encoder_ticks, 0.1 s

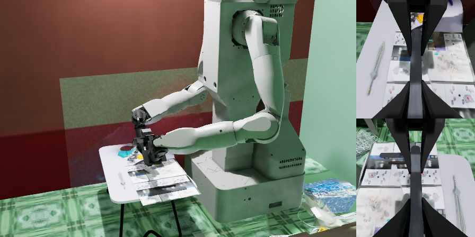R joints -7 -13 27 86 27 -14 68, 475 43 107, 0 71 -70, 100 1 0, 18. L joints 11 37 -37 -88 -3 9 61, 474 112 106, 1 -71 -71, -100 -1 0, 18. Camera 894 1714 926, -31 -89 -34, -94 33 0
1974,1895,2355,3023,2350,1890,2824,18,2175,2467,1630,1051,2017,2152,2737,18

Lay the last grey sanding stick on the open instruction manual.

1974,1895,2355,3023,2349,1890,2824,12,2175,2467,1630,1051,2017,2152,2737,12
